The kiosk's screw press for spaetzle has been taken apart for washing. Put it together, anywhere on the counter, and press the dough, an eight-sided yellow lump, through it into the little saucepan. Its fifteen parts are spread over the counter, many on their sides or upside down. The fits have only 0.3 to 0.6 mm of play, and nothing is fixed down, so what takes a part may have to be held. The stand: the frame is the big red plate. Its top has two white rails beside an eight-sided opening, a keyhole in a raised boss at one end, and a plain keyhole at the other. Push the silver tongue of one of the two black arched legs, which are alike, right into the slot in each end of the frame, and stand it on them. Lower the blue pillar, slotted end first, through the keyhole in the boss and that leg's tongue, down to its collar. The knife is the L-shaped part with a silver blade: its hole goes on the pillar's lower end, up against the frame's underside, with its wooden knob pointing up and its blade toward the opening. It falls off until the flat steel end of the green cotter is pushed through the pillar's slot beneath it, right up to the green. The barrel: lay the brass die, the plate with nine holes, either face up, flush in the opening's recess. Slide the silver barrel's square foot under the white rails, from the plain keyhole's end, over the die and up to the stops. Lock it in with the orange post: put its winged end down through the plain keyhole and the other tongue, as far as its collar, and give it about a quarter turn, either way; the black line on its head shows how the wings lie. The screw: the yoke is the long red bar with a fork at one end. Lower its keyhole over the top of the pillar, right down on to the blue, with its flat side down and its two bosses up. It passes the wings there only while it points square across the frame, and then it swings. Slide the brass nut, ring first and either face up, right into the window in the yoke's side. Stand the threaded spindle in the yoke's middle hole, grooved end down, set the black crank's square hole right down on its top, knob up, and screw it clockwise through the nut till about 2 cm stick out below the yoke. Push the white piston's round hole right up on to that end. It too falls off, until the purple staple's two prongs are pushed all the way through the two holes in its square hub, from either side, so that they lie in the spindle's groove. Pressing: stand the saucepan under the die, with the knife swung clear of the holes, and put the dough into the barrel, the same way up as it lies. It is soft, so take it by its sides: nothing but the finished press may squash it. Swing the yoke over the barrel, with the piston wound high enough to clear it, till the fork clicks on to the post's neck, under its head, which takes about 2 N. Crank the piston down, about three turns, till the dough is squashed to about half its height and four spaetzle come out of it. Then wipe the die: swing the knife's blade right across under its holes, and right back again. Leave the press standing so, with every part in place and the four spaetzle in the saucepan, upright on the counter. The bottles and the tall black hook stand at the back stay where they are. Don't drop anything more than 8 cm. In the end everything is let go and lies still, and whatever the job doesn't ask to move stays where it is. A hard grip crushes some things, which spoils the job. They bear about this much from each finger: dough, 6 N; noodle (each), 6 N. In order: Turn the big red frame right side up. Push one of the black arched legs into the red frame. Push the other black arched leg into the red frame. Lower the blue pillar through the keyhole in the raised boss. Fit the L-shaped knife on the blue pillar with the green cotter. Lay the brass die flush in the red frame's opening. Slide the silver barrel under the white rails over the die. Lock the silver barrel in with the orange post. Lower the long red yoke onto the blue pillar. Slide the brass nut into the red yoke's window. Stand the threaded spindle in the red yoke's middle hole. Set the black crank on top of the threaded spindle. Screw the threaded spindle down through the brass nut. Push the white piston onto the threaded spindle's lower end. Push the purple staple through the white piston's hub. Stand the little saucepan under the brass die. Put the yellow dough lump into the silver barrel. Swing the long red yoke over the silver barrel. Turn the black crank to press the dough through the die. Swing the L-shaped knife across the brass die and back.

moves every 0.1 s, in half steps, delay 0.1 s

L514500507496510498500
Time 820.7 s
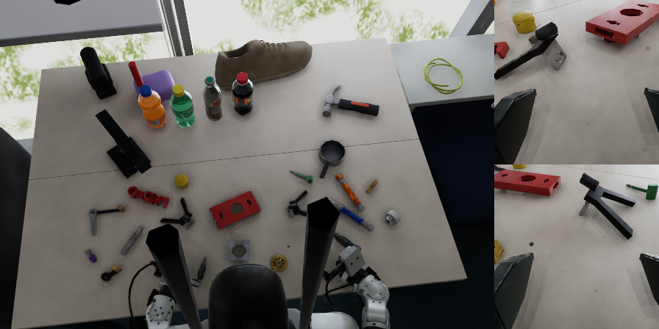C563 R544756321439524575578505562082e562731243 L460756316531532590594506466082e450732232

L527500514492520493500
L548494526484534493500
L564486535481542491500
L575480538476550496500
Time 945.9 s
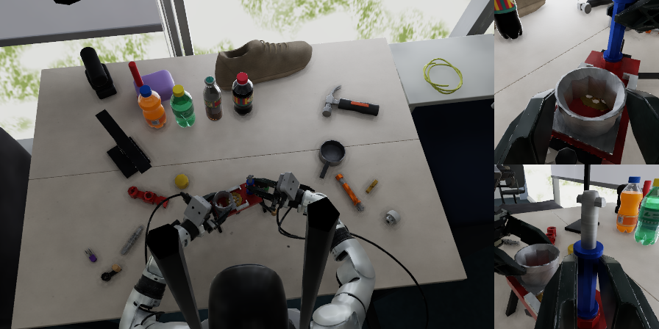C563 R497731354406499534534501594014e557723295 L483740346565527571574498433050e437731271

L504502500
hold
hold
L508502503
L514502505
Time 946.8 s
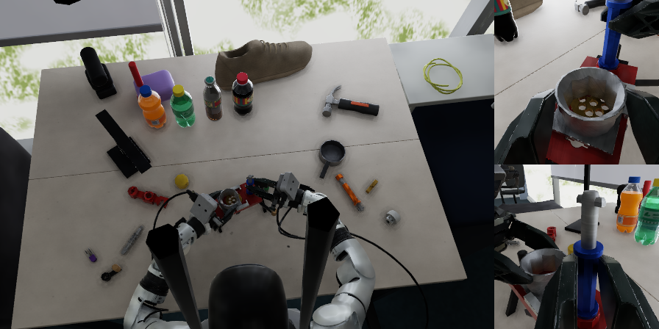C563 R497731354406499534534501594014e557723295 L486740348565527571574498433050e439731274

L514502505
L512502505
L512502505
L512502505
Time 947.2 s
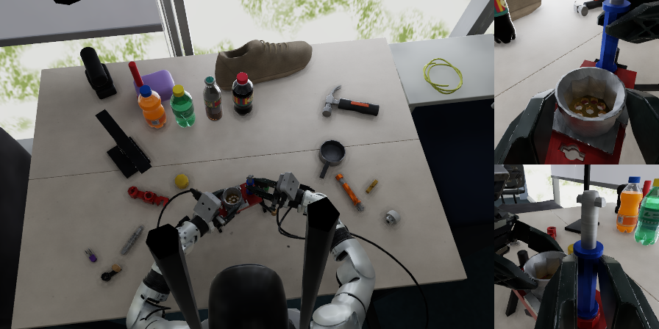C563 R497731354406499534534501594014e557723295 L488740348565527571574498433050e440732275

L508502505
L504502500
hold
hold
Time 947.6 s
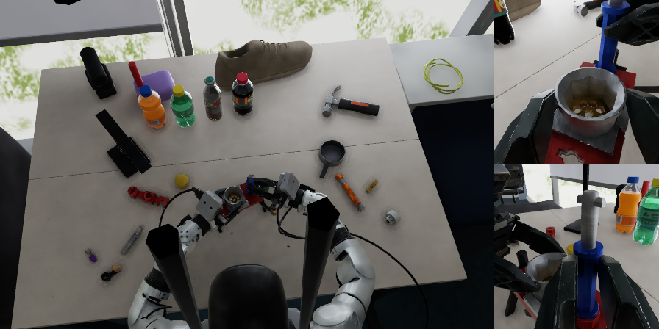C563 R497731354406499535535501594014e558723295 L489740349564527572575498433050e441732276

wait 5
R500500498500502500490 L502502500500504500490
R500500498500506500490 L500502500500508500490
R498500498500508500490 L498502500500510500490
R496500496500510500490 L496502500500512500490
R496500494500510500490 L496502500500514500490
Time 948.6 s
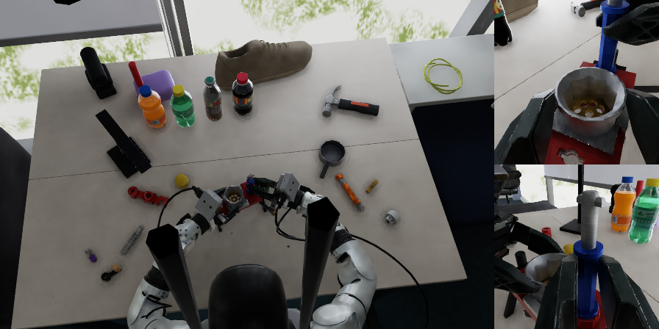C563 R497731354408499540540501592014e559724294 L489740349567526569572499430050e440731277

R494500494500510500490 L496502500500514500490
R495500492500510500490 L496502500500514500490
R495500492500510500490 L494502498498514500490
R495500492500508500490 L494502498498512500490
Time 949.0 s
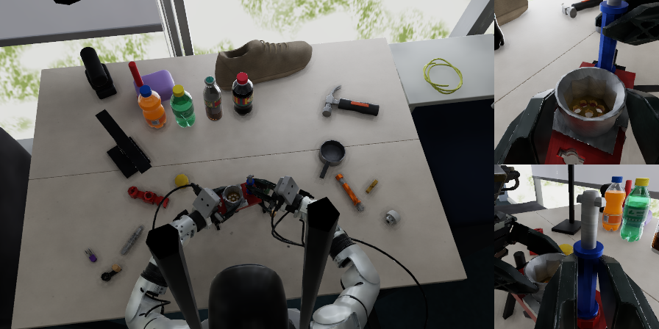C563 R497731354412499547547501588014e560724292 L488740350573526564566499425050e440730278

R494500494500506500490 L494502498498510500490
R494500494 L496502500
R496500494
R496500494
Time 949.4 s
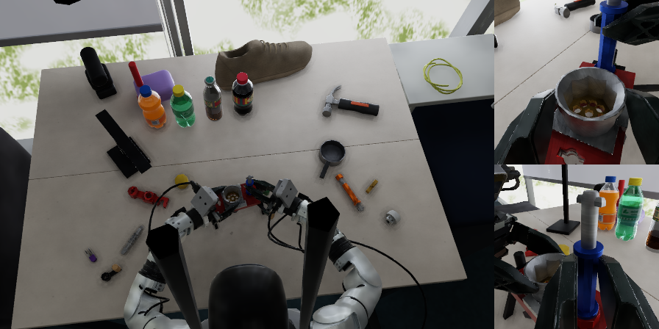C563 R497731354414499550550501586014e561725291 L488740350575526561563499422050e439729279

R496500494
R496500496
R496500496
R498500496
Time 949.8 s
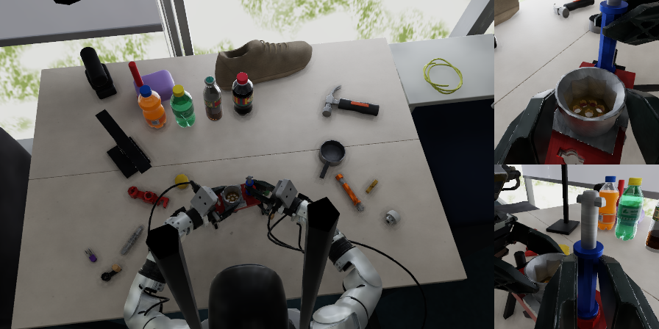C563 R496731353413499550550501587014e561725291 L488740350575526560563499422050e439729279

hold
hold
hold
hold
R498500498500500500514 L500500500500500500514
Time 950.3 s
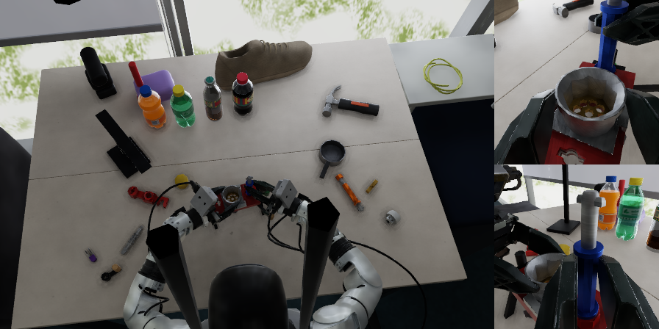C563 R496731353413499550550501587014e561725290 L488740350576526560563498422050e439729279

R498500498500500500512 L500500500500500500508
R500500500500500500509 L500500500500500500506
R505484512506504502500
R505482512506504502500
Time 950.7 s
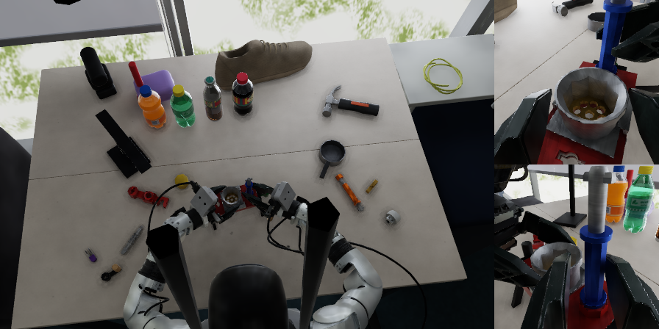C563 R495734351412503547547503588024e561725290 L488741349576527560562498422058e439729279

R505482510506504502500
R503486508504504502500
R502490506
R514492497 L490494493
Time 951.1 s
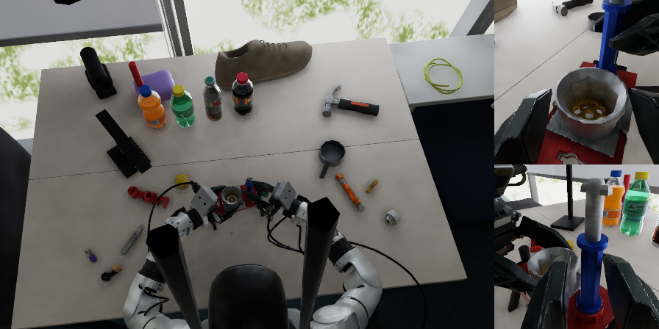C563 R496732352413501549549502587024e562725290 L488741349576527560562498422058e438728278

R525494488 L479488484
R536494481 L474484478
R536494479 L474484476
R550496478498502496500 L479486480
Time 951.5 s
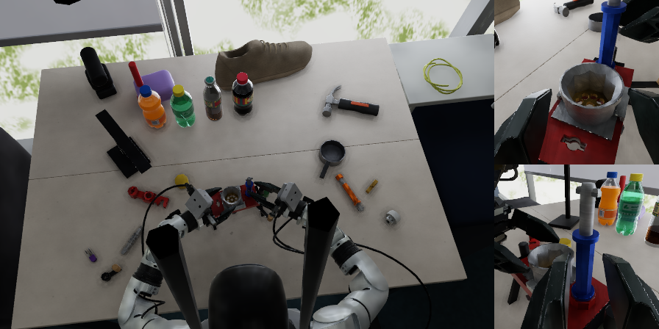C563 R501732350413502549549500587024e566723287 L484739347575527560562499422058e436728276

R562498478499502486500 L481490485
R587510488494508471500 L491494491
R604520498491512463500 L494498498
R628534509481520456506
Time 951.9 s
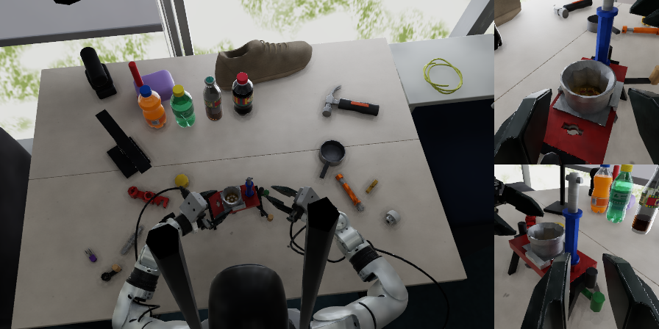C563 R516733348416516553552493585024e573717282 L482737345576526560562499422058e434727274

R641540516477526456506 L496502500
R653542521469534460507 L496502500
R659546520467540463500 L496502500
R659542516462544471505 L496502500
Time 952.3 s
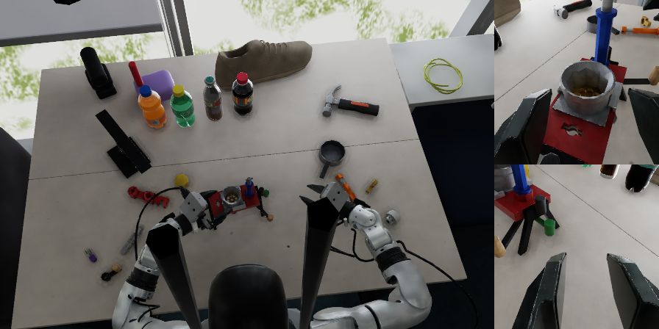C563 R540740351434544561563489577032e579707279 L482737345576526560562499422058e434727274

R656542510462548475500
R640542504463548483500
R626542499465548487500
R598548499468544494500
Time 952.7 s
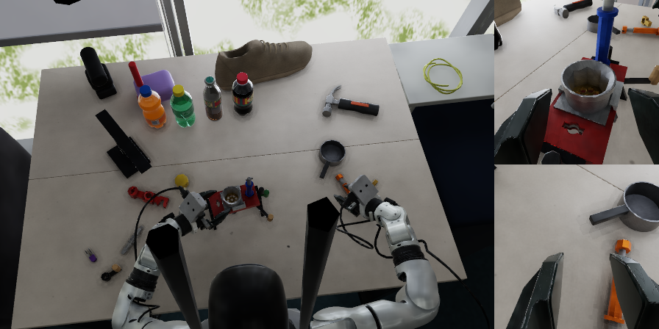C563 R563746353456563564580494560035e579703279 L482737345576526560562498422058e434727274

R576552500470540498500
R546550499478530500500
R534542499484522497500
R522528496490512497500
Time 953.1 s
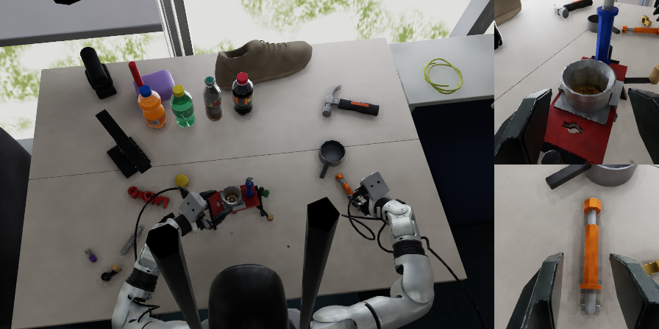C563 R570753354466571562589501546035e578705282 L482737345576526560562498422058e434727274

R516516495492508495500
R516508495494504498500
R512508495
R514506495
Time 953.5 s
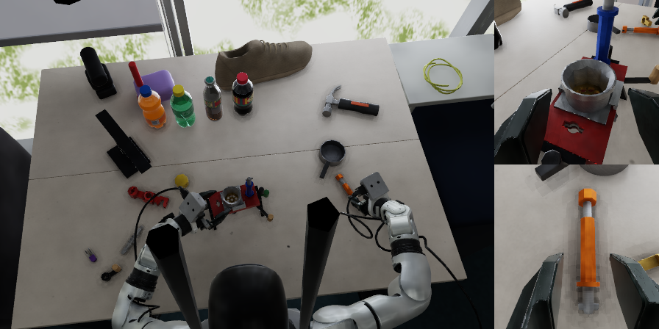C563 R571754354468572562589501545035e578705283 L482737345576526560562498422058e434727274

R511506493
R510504495
R508504495
R508502497
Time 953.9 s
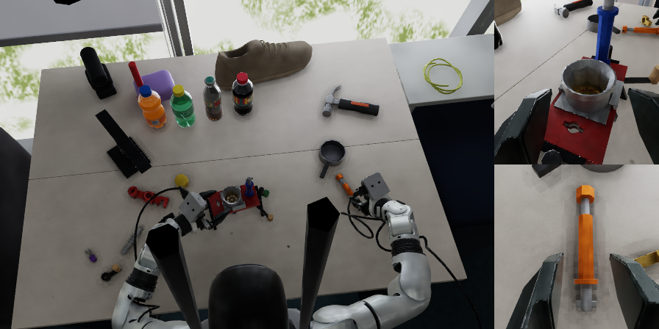C563 R572755354469573561590501544035e578705283 L482737345576526560562498422058e434727274

R504502498
hold
hold
hold
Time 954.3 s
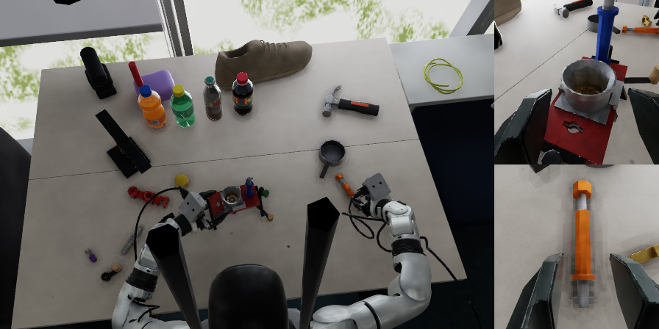C563 R572755354469573561590501544035e577706283 L482737345576526560562498422058e434727274

hold
R496508506
R493516510502500500500
R489524515
R487522515
R491518513
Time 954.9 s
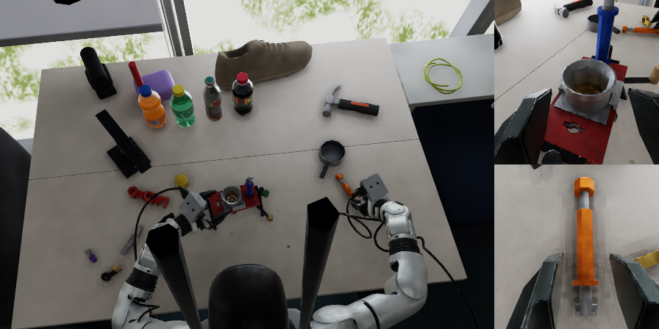C563 R571758355469573561590502544035e576708285 L482737345576526560562498422058e434727274

R493514512
R491512513
R491512513
R493508510
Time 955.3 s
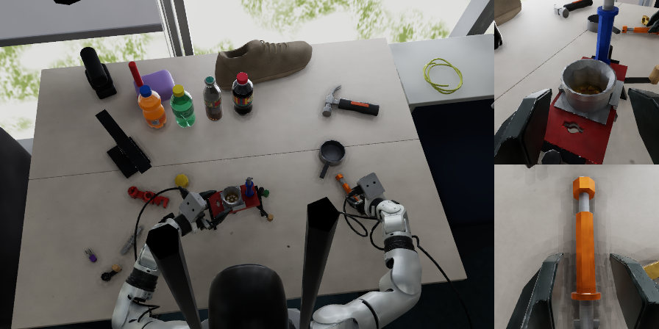C563 R571761357470573562590501543035e575709286 L482737345576526560562498422058e434727274

R491508507
R489508509
R489506509504498500465
R494504506502498500465
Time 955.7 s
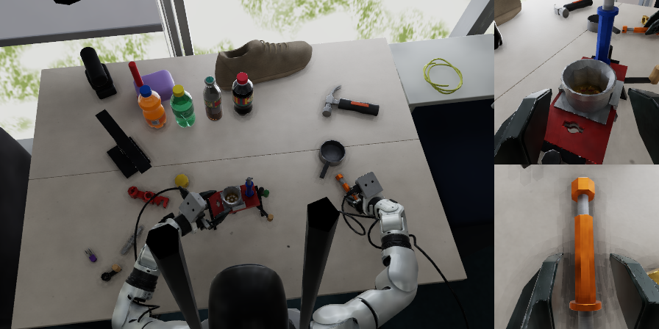C563 R570762358470573562590501543022e574710288 L482737345576526560562498422058e434727274

R494500504502498500478
R494502502500500500488
R492502501502498502488
R492502501500498502488
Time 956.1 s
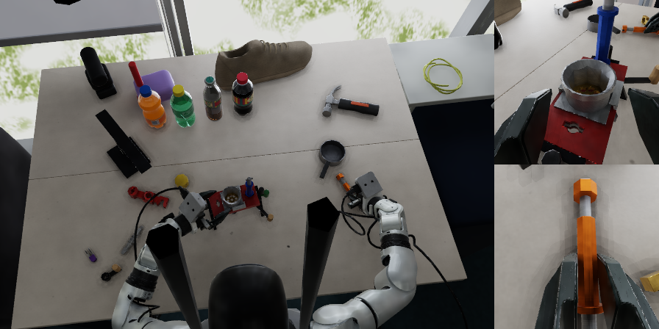C563 R570762358470572562590500544014e573711288 L482737345576526560562498422058e434727274

R494500502
R496502500
hold
hold
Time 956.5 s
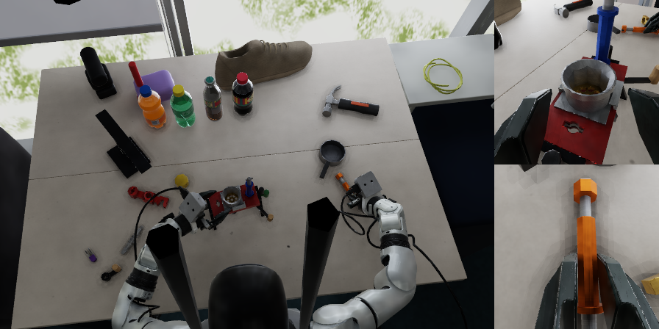C563 R570762359470572562590500544014e574710288 L482737345576526560562498422058e434726274

hold
R496486500 L503492490494512494500
R496470498502498502490 L503486480487522487500
R486452493505496512490 L507472462478538476489
R481438491510494521490 L510462451474546470489
R451434478513490535490 L513462435469556464485
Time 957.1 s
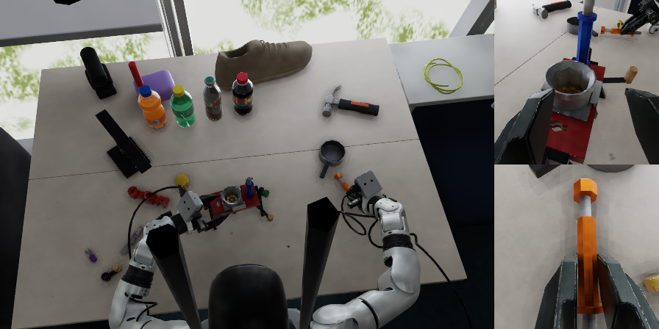C563 R568757357465571561589504546014e576709285 L483734339588523541545483413048e433725276

R430432467515486543490 L516466425465560459490
R399428456520480554490 L522478425465560461490
R377424449524478560490 L527488428465558463495
R366424444527478564490 L536496445472546472500
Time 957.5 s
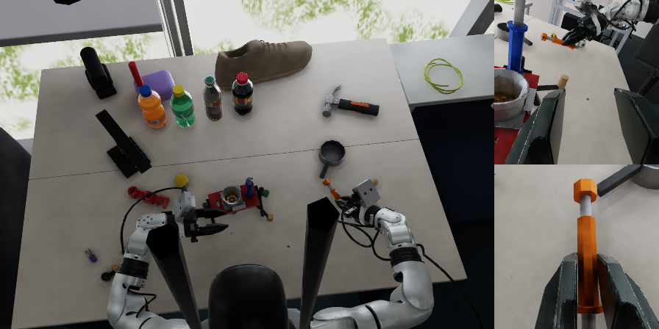C563 R553751346441555559579526555014e579708276 L487730327600505505507458409035e433723279

R364422442529478564490 L541500459478536478500
R364428440529480564490 L538500475487522487500
R364434436527480564490 L531498484493514491500
R372442434525480562490 L519498493496508496500
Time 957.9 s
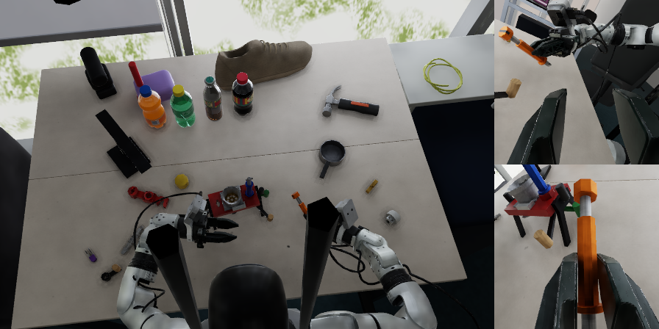C563 R526740333418515555554547569014e578717268 L493730321599495489488450414035e437725282

R381450433524480558490 L512496497
R395464434520478550490 L506496498
R404470437519480546490 L504496498
R424478446515482539490 L504496498
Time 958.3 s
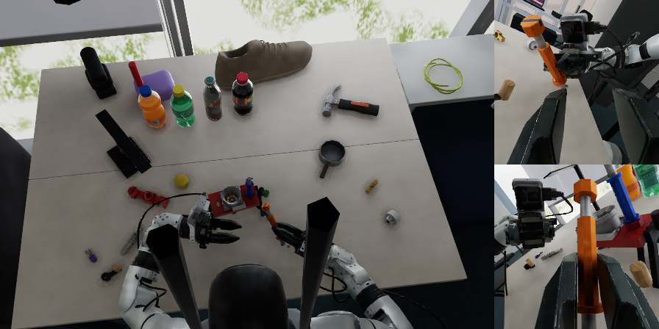C563 R509734324413485546533552579014e572727264 L493730321599494489487449415035e437725283

R437484453513484535490 L504496498
R460492467510488527490 L504496500e494490504
R472492476508490523490 Le492488503
R485496485505494512490
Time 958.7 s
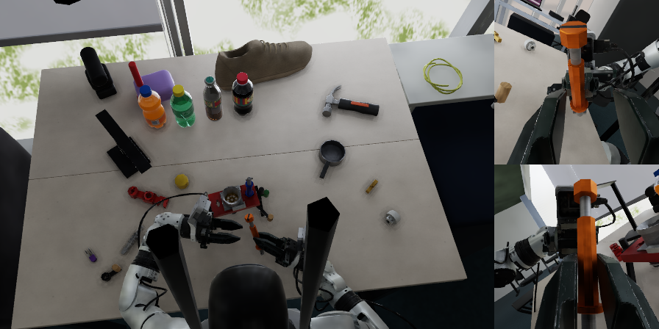C563 R500732319414466538517551584014e565733264 L494729321599494487486449415035e437724283

R493496489502496506490
R497496492
R497496492
R496496494
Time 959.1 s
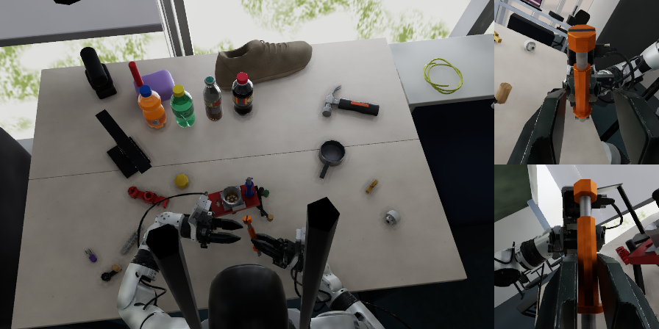C563 R500732319414464537516551585014e563735264 L494729321599494487486449415035e437724283

R496496494
R498496494
R498496496
hold
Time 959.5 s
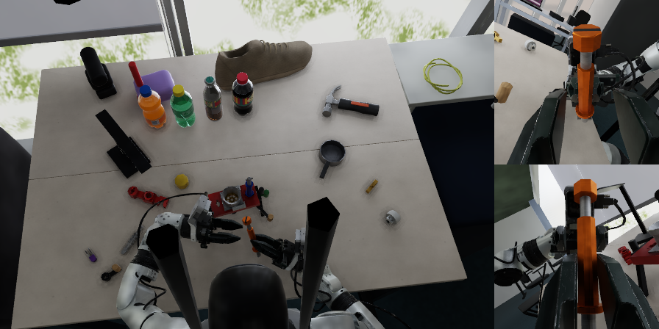C563 R499731318414464536514551585014e563735264 L494730321599494487486449415035e437723283

hold
hold
L512498499
L520498497
L522496496
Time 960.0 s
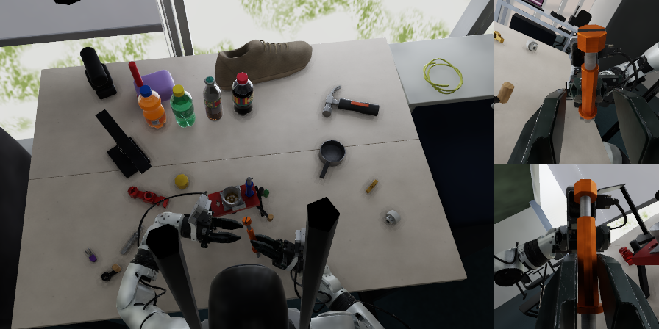C563 R499731318414463536514551585014e563735264 L495730321599494488487449415035e437724283

L522496496
L520498495
L521498493500500500500
L518498495
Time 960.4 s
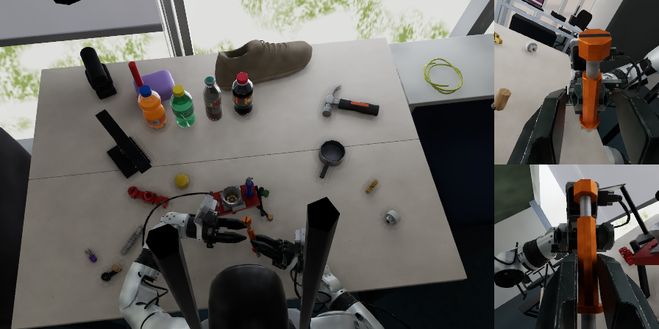C563 R499731318414463536514551585014e563735264 L498729321599495489487450415035e438724284

L519498493
L519500493
L515500493498502498465
L508500495498502498465
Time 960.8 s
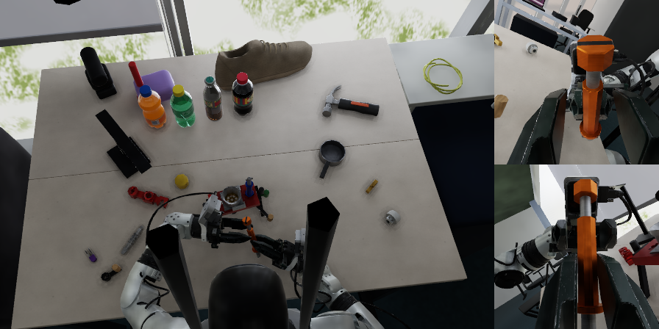C563 R499731318414463536514551585014e563735263 L501729321599495489488450414021e438725284

L504502496498502500479
L504502496498500500487
L504502496498500500487
L504502496498500500487
L502500496
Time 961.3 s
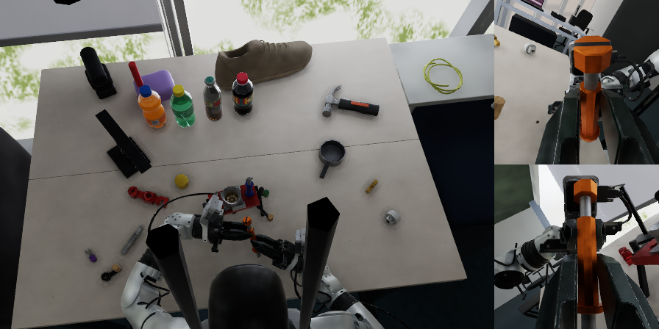C563 R499731318414463537515551585014e563735263 L501729320599495488487450414014e439725284

L502502496
hold
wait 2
R500500500500500500514
R500498500500500500512
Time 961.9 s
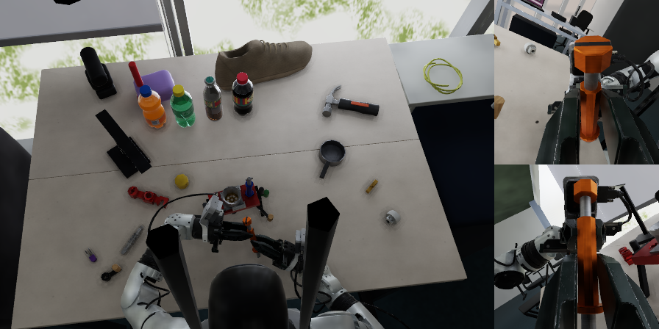C563 R499731318414463537514551585015e563735263 L501729320599495489488449415014e439725284

R500498500502500500509
L496498504
L496498504
L496498504
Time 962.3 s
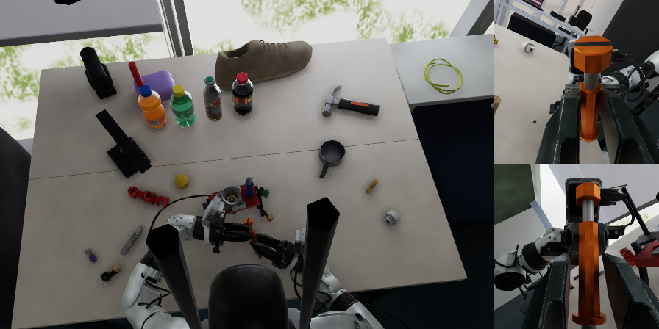C563 R499731318414463536514551585024e563735263 L502729320599494488487449415014e439725284

R512508497 L498498504
R521512492
R521510493
R522508496
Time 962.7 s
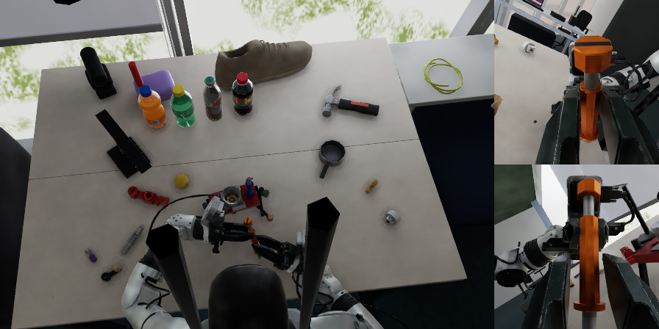C563 R501732316414463535514550586024e564734262 L502729320599494488487449415014e439725284

R520508497
R522508498
R520508497
R516506499
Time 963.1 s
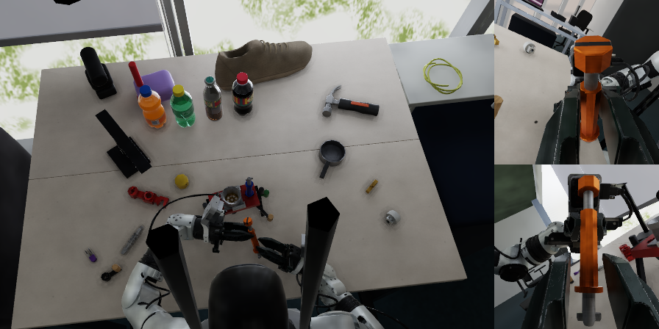C563 R504734315414463535513550586024e565734261 L502729320599494489487449415014e439725284

R516506499496502500500
R518506497
R516506499
R510502501
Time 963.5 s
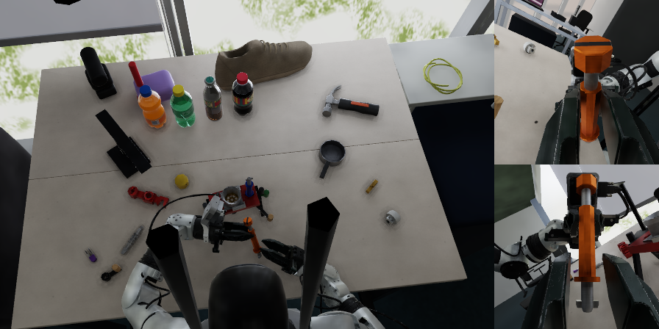C563 R505734314414464535514550585024e565733261 L502729320599494489487449415014e439725284

R506502502
R506500502
R506500502
R506502502
R504500502
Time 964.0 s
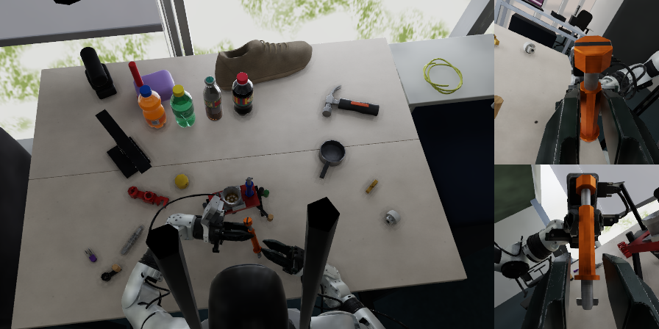C563 R506734315414464536514551585024e565733260 L502729320599494489487449415014e439725284

hold
hold
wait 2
L487500509506496502490
L474498520512492507490
